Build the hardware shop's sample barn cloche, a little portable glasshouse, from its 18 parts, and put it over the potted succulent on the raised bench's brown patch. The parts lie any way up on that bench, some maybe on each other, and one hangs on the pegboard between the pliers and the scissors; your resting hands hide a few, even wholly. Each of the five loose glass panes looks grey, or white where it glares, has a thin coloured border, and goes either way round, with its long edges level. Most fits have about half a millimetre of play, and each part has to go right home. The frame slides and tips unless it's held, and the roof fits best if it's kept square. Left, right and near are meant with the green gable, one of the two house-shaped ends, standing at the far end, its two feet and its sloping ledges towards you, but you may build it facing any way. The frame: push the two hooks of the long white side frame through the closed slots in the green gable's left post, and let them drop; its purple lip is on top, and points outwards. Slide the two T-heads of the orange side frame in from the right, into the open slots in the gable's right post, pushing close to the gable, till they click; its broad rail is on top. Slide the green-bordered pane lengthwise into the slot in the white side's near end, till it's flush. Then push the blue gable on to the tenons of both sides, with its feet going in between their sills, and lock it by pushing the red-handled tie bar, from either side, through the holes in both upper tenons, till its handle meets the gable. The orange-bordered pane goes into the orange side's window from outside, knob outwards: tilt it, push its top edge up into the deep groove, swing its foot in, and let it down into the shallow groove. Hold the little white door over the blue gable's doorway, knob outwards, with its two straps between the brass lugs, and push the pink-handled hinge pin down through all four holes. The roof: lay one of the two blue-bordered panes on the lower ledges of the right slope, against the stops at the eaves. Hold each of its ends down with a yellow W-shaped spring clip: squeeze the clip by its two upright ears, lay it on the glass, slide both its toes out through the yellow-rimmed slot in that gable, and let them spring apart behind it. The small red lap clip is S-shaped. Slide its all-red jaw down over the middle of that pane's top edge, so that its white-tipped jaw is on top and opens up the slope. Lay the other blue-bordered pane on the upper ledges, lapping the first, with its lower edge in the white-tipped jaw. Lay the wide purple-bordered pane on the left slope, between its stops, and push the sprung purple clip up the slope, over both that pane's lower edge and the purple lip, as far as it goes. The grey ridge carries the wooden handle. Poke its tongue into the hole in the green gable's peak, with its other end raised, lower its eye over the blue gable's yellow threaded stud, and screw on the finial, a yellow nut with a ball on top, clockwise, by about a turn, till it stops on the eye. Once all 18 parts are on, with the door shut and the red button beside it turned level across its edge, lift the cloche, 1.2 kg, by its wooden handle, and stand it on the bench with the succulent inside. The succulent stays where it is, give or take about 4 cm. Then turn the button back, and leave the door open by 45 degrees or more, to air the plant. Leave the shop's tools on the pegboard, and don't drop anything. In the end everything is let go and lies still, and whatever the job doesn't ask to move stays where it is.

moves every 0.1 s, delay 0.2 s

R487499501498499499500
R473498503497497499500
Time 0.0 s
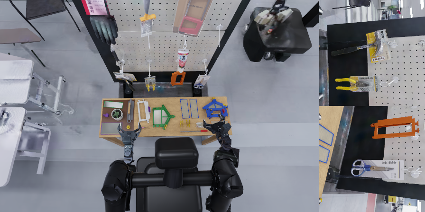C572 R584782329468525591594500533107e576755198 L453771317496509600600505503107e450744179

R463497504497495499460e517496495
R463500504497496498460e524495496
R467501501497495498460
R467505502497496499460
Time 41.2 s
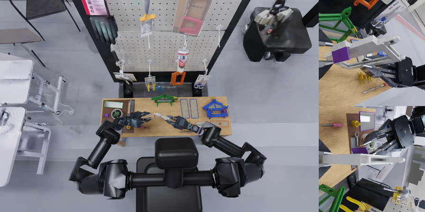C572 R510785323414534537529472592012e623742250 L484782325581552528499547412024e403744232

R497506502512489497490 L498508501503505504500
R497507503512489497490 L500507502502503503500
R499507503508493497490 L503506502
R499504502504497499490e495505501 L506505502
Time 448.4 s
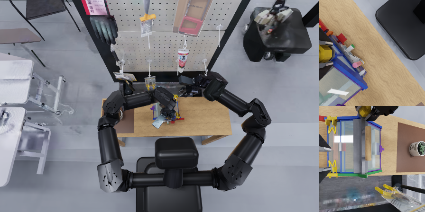C572 R536766358450587497494500600025e614707295 L513785324500600500423500564026e445704306

L499501501500510500500
hold
hold
hold
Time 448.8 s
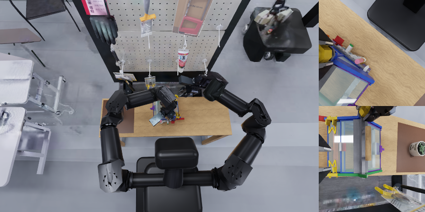C572 R536766358450587497494500600025e614707295 L513785324500600500434500575026e448703306

L499501500500508500500
L499501500500515500500
L499500501500516501500
L499501501500516500500
L500501500500515500500
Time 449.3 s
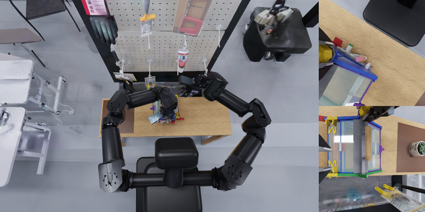C572 R536766358450587497494500600025e614707295 L513785324500600500449500586026e450703306

L500501499500513500500e505488502
L500501499500513500500e503483503
L498500501502514501500
L499500500501513501500
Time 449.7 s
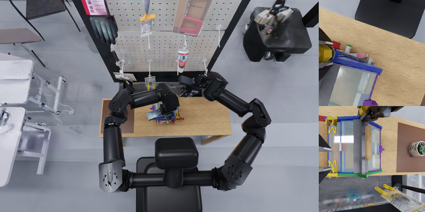C572 R536766358450587497494500600025e614707295 L513786324501600499467501595026e452702307

L499500500500513500500
L499500500501513500500e501476502
L499500500501513500500e502471502
L498500501501515501500
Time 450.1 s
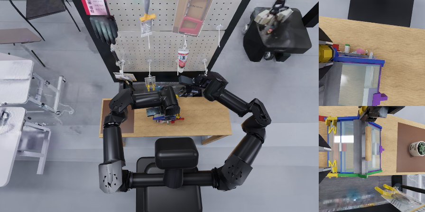C572 R536766358450587497494500600025e614707295 L513786324501600499486501599026e453698307

L498500500501515501500
L499500500501516501500
L499500500500517500500
L499500500500518500500
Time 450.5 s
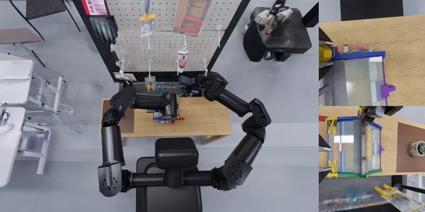C572 R536766358450587497494500600025e614707295 L513786324500600499508501600026e453689308

L498500500501519500500
L498500500501519500500
L498500500500518500500e494495499
L499500500500518501500e493498500
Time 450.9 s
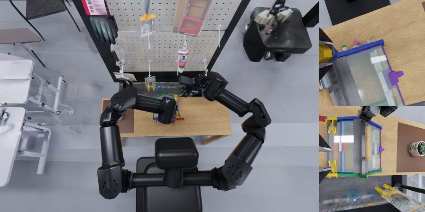C572 R536766358450587497494500600025e614707295 L513786324501600499535500594026e453683307

L499501499500517500500
L499501500500518500500
L498500501500518500500
L498500501500517500500e492500500
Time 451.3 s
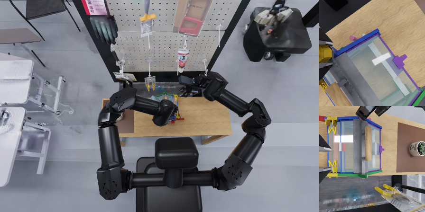C572 R536766358450587497494500600025e614707295 L513786324500600499559501581026e451681307

L498501500500517500500e490504500
L499501499499515500500
L499501499500515500500
L499501501500513500500
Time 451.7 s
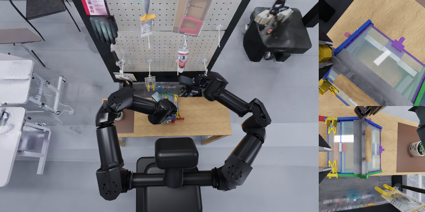C572 R536766358450587497494500600025e614707295 L513786324500600499577501563026e448680307

L499501501500512500500e493506500
L499500501500507500500e493507500
hold
hold
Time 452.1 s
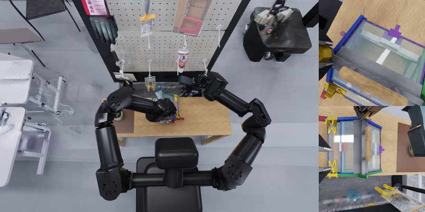C572 R536766358450587497494500600025e614707295 L513786325500600499587501549026e447680307

hold
L500500500500505500500
L500501500500510500500
L500501501500512500500
L500501501500513500500
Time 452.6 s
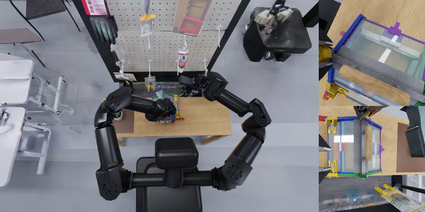C572 R536766358450587497494500600025e614707295 L513786324500600499591501541026e447680307

L500501501500515500500
L500501501500516500500
L500500501500516500500
L500500501501516500500
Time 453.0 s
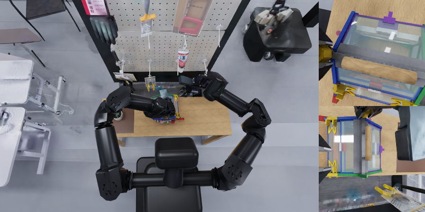C572 R536766358450587497494500600025e614707295 L513786324500600498598500519026e448679306

L500500501501516500500e512490499
L500500501500516500500e514489499
L500500503500515500500
L500500502500514500500
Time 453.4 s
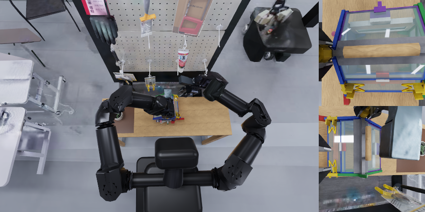C572 R536766358450587497494500600025e614707295 L513786324500600498600500497026e450677306

L500500502501512500500
L500500502501511500500
L500500502501507501500
L500500502
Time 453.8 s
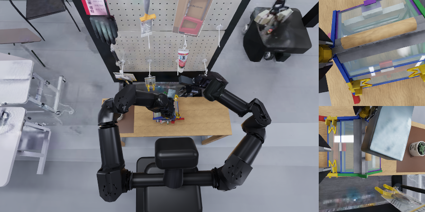C572 R536766358450587497494500600025e614707295 L514786324500600499597500477026e455673306

hold
hold
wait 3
L500500501500500500514
L501499500500500500514
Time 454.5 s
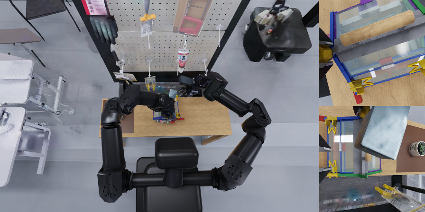C572 R536766358450587497494500600025e614707295 L514786324499600499597501476026e458671305

L501498499500500500510
L501497498
L501498498499491500500
L500500498499482500500
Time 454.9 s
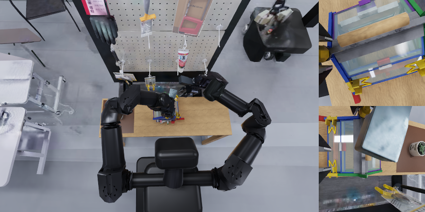C572 R536766358450587497494500600025e614707295 L514786325499600500597501477039e458671305

L499501497500475500500
L499501495499471500500e483509502
L499500494499470500500e481513503
L501501494499468499500
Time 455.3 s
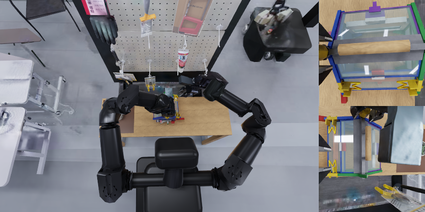C572 R536766358450587497494500600025e614707295 L514785326499600500599501513039e455672306

L502501493499467499500
L501501495499467500500
L502500495499468500500e492525504
L502500496500467499500e491531504
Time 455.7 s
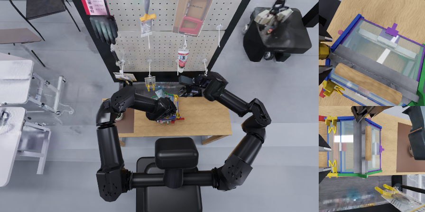C572 R536766358450587497494500600025e614707295 L513786326499600500580501560039e451678306

L503501493499468499500
L503500495499471499500
L504500497499475499500
L503500497499477499500
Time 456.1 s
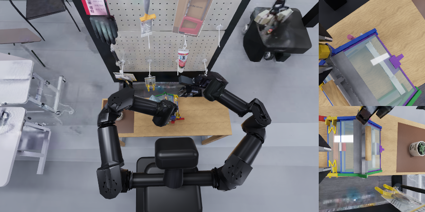C572 R536766358450587497494500600025e614707295 L513785326499600500542500591039e450687307

L503500498500488499500e501519500
L504501497
L501501497499500500495
L500500498499500500495
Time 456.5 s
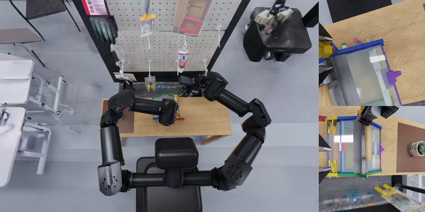C572 R536766358450587497494500600025e614707295 L514786325500600500524500597039e450694307

L501500498499500500492
L501500498500500500492
L501500499500501499492
L502500499500501499492
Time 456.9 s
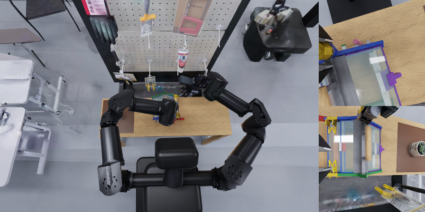C572 R536766358450587497494500600025e614707295 L513786325499600499523501597030e450694307

L501500500500500500492
L501500500500500500492
L501500500500500500495
L501500500500500499495
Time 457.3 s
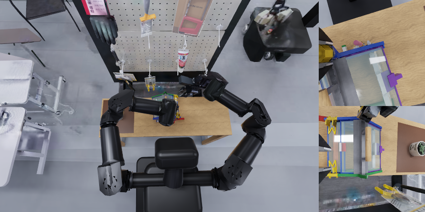C572 R536766358450587497494500600025e614707295 L514786325499600499524501597026e450695307

L501500500500500499506
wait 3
L501500500501505500500
L501501500500509500500
L500501501500512500500
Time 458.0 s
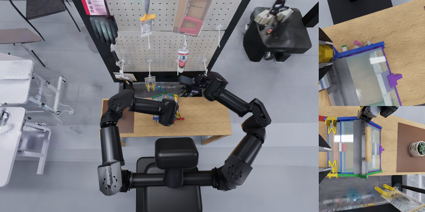C572 R536766358450587497494500600025e614707295 L514786324500600499526501597026e450693307

L500500501501514500500
L499500500501515500500
L499501500500515500500
L498500501500516500500
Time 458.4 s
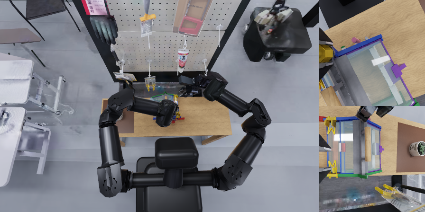C572 R536766358450587497494500600025e614707295 L514786325500600499544501590026e449689307

L498500501500516501500e494496499
L498500501500516501500e494499499
L499501499500516500500
L498501500500515500500
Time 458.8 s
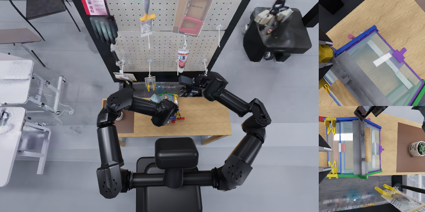C572 R536766358450587497494500600025e614707295 L514786325500600499564501576026e448686307

L498501500500515500500
L498500501500514501500
L498500501500513501500e496500500
L498500501501512501500e496500500
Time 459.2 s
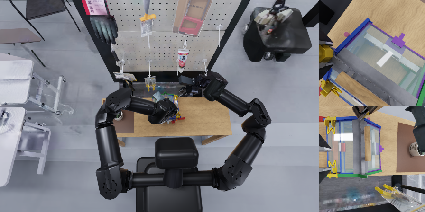C572 R536766358450587497494500600025e614707295 L514786324500600499580501560026e446684307

L498501501500510500500
L498500501500506500500
L498500502
L498500501
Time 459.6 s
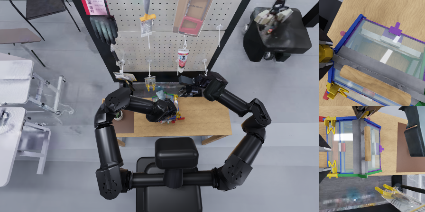C572 R536766358450587497494500600025e614707295 L514786324500600499588500547026e445683307

L498500501
L498500501
L498500501
L498500501
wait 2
L500500501500504501500
L501501500499509501500
L501501500500511500500
L501500501500512500500
